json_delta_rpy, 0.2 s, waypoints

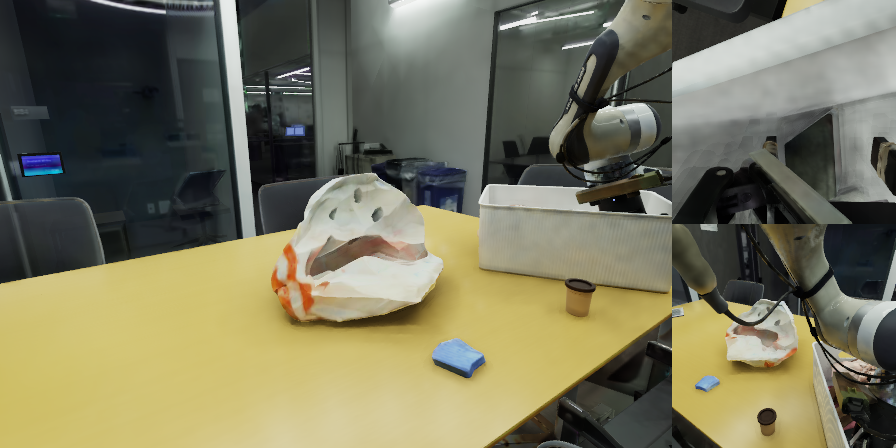R 367 -335 38, -44 6 -90, 83 40 -38, 67. Camera 2 537 343, 86 -43 -26, -45 -89 -3

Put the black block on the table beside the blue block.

{"arm": {"position": {"x": 2.1, "y": -0.1, "z": -1.3}, "rotation": {"roll": 0.5, "pitch": -0.3, "yaw": 0.1}, "grip": 0.78}}
